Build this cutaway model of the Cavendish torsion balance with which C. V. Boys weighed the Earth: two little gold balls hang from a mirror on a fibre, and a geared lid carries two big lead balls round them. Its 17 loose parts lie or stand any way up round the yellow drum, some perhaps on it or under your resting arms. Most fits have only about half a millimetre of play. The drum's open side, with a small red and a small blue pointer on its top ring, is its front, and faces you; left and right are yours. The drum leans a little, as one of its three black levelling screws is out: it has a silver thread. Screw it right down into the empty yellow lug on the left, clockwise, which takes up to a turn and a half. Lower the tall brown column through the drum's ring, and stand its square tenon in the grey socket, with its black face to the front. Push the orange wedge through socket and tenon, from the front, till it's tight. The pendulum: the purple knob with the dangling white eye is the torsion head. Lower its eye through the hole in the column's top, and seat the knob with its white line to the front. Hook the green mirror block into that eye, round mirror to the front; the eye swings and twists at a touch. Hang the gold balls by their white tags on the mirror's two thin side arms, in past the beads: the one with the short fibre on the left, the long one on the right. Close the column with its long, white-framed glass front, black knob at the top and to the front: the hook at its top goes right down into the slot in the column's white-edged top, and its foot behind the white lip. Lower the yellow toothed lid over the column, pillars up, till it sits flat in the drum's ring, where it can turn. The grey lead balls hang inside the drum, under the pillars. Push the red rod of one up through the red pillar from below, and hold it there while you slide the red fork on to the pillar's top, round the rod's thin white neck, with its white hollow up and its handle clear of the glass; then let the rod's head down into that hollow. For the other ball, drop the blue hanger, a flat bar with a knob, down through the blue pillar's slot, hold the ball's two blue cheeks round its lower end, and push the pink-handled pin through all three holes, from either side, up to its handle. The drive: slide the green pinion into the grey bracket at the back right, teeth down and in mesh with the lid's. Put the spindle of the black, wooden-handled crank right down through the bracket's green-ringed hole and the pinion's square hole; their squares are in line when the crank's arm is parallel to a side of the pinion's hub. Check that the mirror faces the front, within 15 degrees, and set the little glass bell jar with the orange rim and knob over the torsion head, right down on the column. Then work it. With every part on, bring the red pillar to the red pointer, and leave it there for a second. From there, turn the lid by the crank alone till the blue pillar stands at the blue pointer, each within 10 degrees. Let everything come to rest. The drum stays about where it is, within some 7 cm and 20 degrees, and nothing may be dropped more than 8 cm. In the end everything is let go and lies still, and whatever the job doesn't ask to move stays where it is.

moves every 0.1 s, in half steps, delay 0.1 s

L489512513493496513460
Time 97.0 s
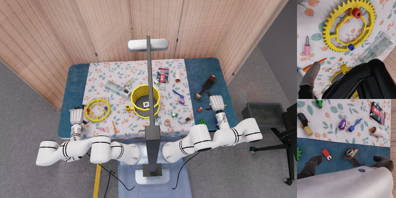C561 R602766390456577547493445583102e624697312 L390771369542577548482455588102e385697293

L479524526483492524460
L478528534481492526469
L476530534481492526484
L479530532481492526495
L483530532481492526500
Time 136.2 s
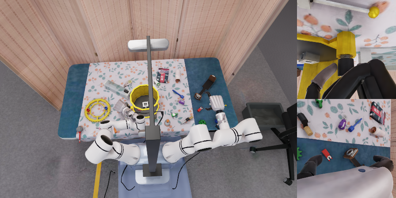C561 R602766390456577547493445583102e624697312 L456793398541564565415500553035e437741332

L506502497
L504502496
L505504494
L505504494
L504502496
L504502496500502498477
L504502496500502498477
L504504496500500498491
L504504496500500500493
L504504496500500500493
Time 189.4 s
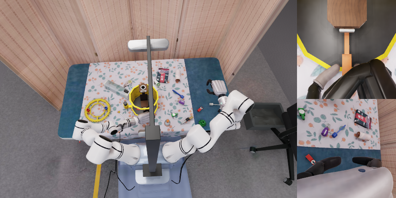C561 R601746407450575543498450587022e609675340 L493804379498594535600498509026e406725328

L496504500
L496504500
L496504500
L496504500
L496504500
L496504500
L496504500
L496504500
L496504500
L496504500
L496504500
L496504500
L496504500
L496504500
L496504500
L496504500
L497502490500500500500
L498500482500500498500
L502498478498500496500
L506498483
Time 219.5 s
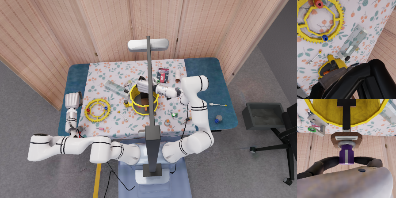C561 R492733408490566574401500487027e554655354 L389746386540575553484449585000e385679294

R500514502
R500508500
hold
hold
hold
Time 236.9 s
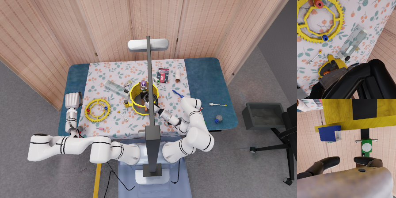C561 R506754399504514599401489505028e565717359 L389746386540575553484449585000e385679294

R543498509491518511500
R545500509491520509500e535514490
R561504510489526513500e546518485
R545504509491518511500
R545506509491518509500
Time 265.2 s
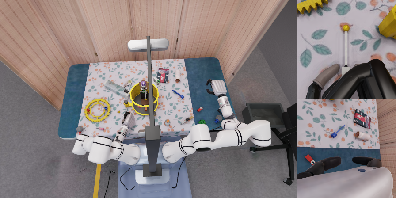C561 R600746407450575544499449586022e624683304 L454808376464586536571500571026e407737310

L500506498498500500471
L500502498500500500491
L500502498500500500491
L500502498500500500491
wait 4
L500480498498500498506
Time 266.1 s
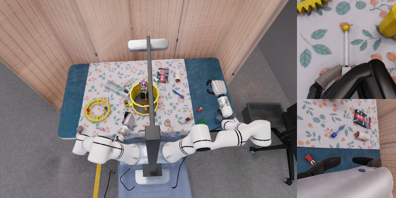C561 R600746407450575544499449586022e624683304 L454809376463586536571500570014e406736311

L500456498
L493442509497496492500
L488440517496492483500
L483444524493492475500
L485452525489492471500
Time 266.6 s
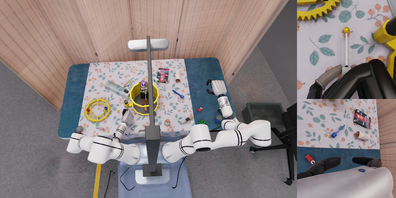C561 R600746407450575544499449586022e624683304 L453797377475592529567495574014e399727312

L485450529489490473500
L489448529489490471500
L491444531489490471500
L491444531489490471500
L496444534489488471500
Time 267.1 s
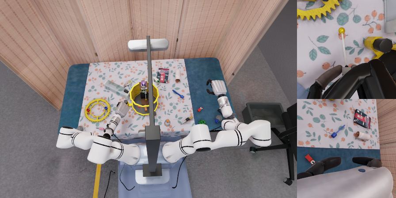C561 R600746407450575544499449586022e624683304 L450784383501599516556486582014e392712315

L496444534489488473500
L503442532489488471500
L505440533491488471500
L511440533491488471500
L513442533489488471500
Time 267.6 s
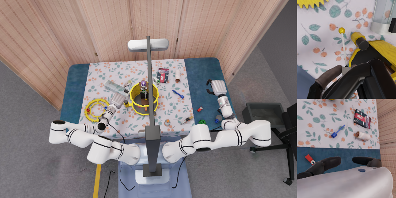C561 R600746407450575544499449586022e624683304 L450770391527596507540482590014e389697318

L517442532489488471500
L521442532489488473500
L525442531489486473500
L529442529489486473500
L536448526489484473500
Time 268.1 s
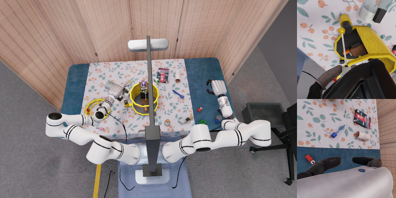C561 R600746407450575544499449586022e624683304 L455758398549587502524484596014e391685322

L538450526489484473500
L540452524491482473500
L542456522491480473500
L549464515491480473500
L549470513491480475500
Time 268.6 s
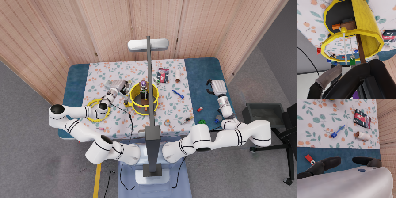C561 R600746407450575544499449586022e624683304 L466746404572569504501493600014e397679330

L556484504488478477500
L559492498490476477500
L542526502493486485500
L519550510498494496500
L507554513
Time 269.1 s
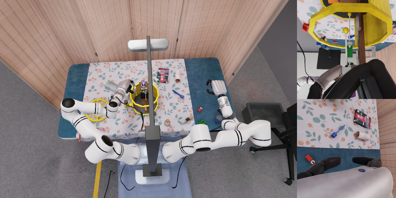C561 R600746407450575544499449586023e624683304 L477751405581558511486502599014e405685340

L505526509
L503520506
L503524508
L504528504
L504520504
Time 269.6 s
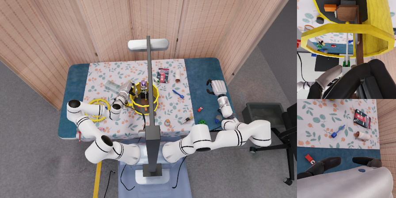C561 R600746407450575544499449586023e624683304 L478759406581558511485502599014e407694342

L504508504
L502506504
L504508502
L506510501
L504510502
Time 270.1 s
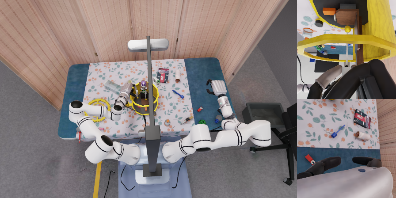C561 R600746407450575544499449586023e624683304 L479763406581558511485502599014e408698343

L502510504
L502508504
L500500504
L500496504
L500494504
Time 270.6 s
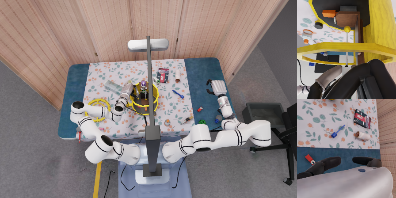C561 R600746407450575544499449586023e624683304 L480765406581558511485502599014e408700343

L498494504
L498494504
L500494504
L500494504
L500494504
L500494504
L500494504
L500496504
L500496502
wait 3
L506498501498502500500
L514500501
L518502500496504500500
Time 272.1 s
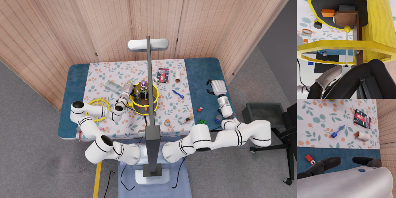C561 R600746407450575544499449586023e624683304 L480764407581558511485502599014e409699344

L518502498
L516502500
L516502500
L514504501
L512502501
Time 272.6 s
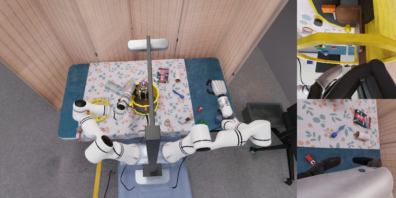C561 R600746407450575544499449586023e624683304 L484764407581558509487503599014e412699345

L512502501
L512504501
L508504501
hold
hold
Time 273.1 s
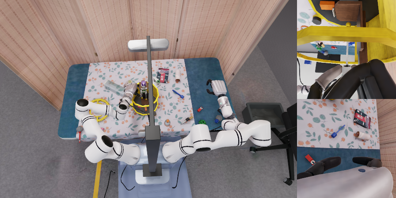C561 R600746407450575544499449586023e624683304 L486764408581558509487503599014e413700347

hold
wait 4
L500500500500502498500
L500502500501502494500
hold
hold
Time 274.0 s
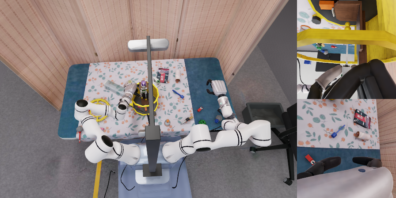C561 R600746407450575544499449586023e624683304 L486765408582556509487503599014e413700346

L504502498
L504502498
hold
hold
hold
L502500498500502500523
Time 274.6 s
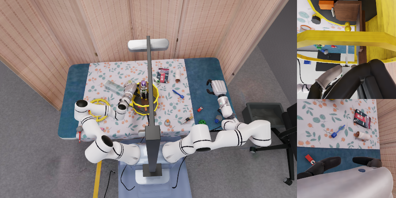C561 R600746407450575544499449586023e624683304 L486765408582556509488503599014e412701346

L500500498500502500523
L498500500500500500511
hold
hold
hold
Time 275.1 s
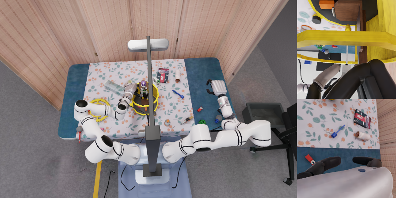C561 R600746407450575544499449586023e624683304 L487765408583556508488503599025e412701346

hold
hold
hold
hold
hold
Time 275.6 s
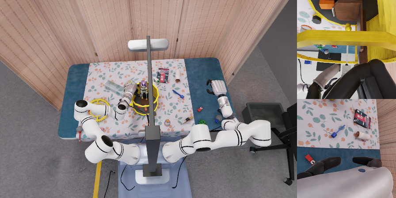C561 R600746407450575544499449586023e624683304 L487765408583556508488503599025e411700345

hold
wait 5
L480486498
L460472496
L454454515499506508500
L457444530501512514500
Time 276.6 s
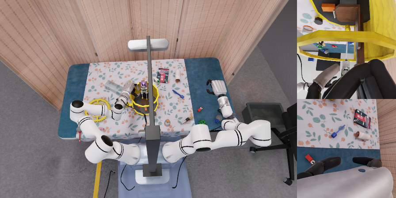C561 R600746407450575544499449586023e624683304 L479761408581559507489504599025e408693343

L461444544502516518500
L463460544500518522500
L476472534500516516500
L471488531502516516500
L458502536502520520500
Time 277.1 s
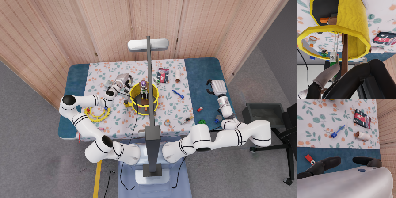C561 R600746407450575544499449586023e624683304 L468751419569572498502501600025e406676340

L467502529501514514500
L473514523501516514500
L465526527504520519500
L465526525502516516500
L468536517502516516500
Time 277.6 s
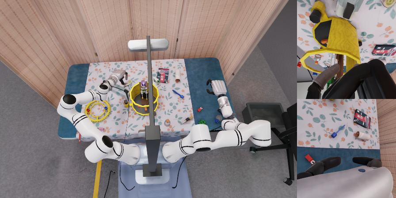C561 R600746407450575544499449586023e624683304 L456756427555583492515500599025e407676340

L468544521504518517500
L464548518502518516500
L466550517504518517500
L468556515504518517500
L470560513504518517500
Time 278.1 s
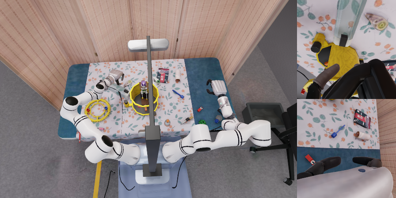C561 R600746407450575544499449586023e624683304 L446768433540591489529499596025e406686341

L472558513504518517500
L477560512505516515500
L483554508505514513500
L492538503503512508500
L496530504503510506500
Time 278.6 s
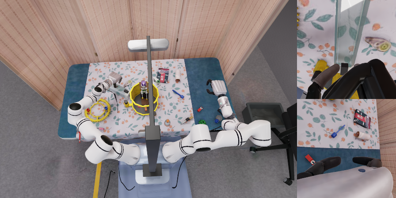C561 R600746407450575544499449586023e624683304 L438781436525596489540500591025e406701340

L495528506503510506500
L498528502503508506500
L500522502501506506500
L502518500502506504500
L502512502502506504500
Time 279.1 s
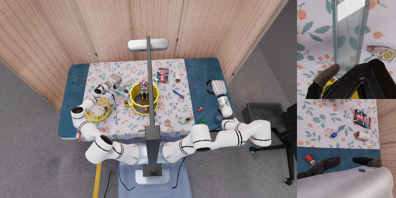C561 R600746407450575544499449586023e624683304 L436786438518598492545499589025e407709339

L502514500502506502500
L500514502502506504500
L502516500500506502500
L504510500
L508504499
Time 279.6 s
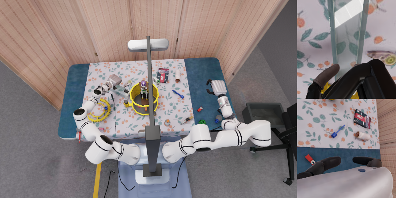C561 R600746407450575544499449586023e624683304 L435790438515598492548500588025e409713339

L506502499
L504500498
L506500499
L504500498
hold
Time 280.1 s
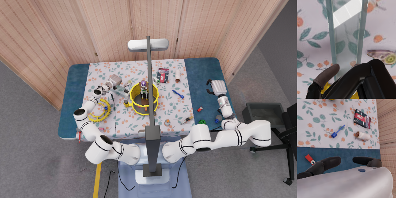C561 R600746407450575544499449586023e624683304 L435790438516598492548500588026e409714339

hold
hold
hold
hold
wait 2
L502506500502500500540
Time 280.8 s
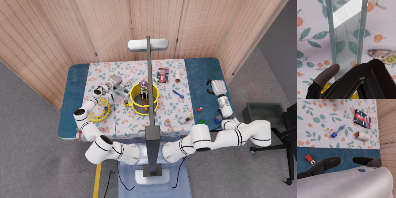C561 R600746407450575544499449586023e624683304 L435790438516598492549500587026e409714339

L504510498502500500540
L504516496498500500529
L502514500500500500515
L508516499500500500508
L511522495
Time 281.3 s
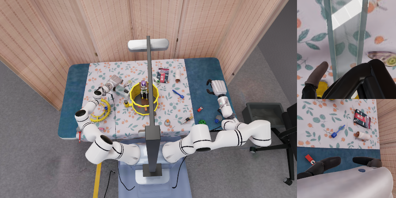C561 R600746407450575544499449586023e624683304 L436793438515599492549499587072e410717338

L504520498
L504512498
L506512497
L504514496
L504518496
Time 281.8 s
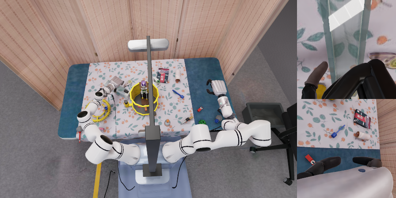C561 R600746407450575544499449586023e624683304 L437796438515599492549500587072e412720338

L504516498
L506508499
L506502499
L504500500
hold
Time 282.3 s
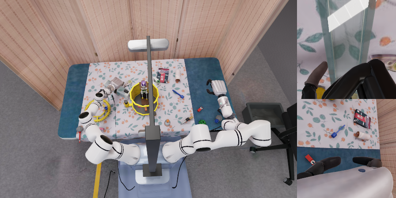C561 R600746407450575544499449586023e624683304 L437798437515599492549500587072e414722338

hold
L506500499
L506500501
hold
hold
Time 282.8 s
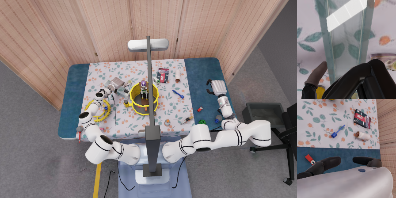C561 R600746407450575544499449586023e624683304 L437798437515599492549500587072e414722338

hold
hold
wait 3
L498500500500500500460
L498500500500500500460
L500500498500500500460
